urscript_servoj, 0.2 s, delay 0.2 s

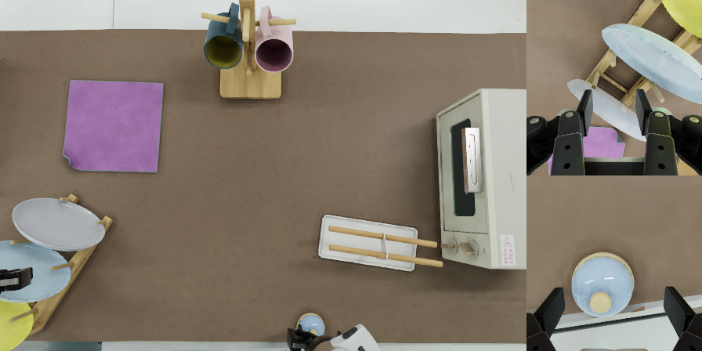R joints 32 -35 29 -169 21 136 52, 173 -150 44, 3 -2 -100, -17 -99 2, 87. L joints -30 -46 22 -146 15 103 161, 334 422 237, 1 0 -100, -10 100 0, 42. Camera 436 -18 875, 12 -1 -99, 0 -100 1
servoj([0.5499, -0.6043, 0.5134, -2.9493, 0.3725, 2.3797, 0.9124]) # right
rq_move(1) # right
servoj([-0.5230, -0.7955, 0.3769, -2.5440, 0.2664, 1.7927, 2.8070]) # left
rq_move(132) # left

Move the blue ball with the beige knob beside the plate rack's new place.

servoj([0.5270, -0.5047, 0.5485, -2.9472, 0.4300, 2.4709, 0.8870]) # right
rq_move(0) # right
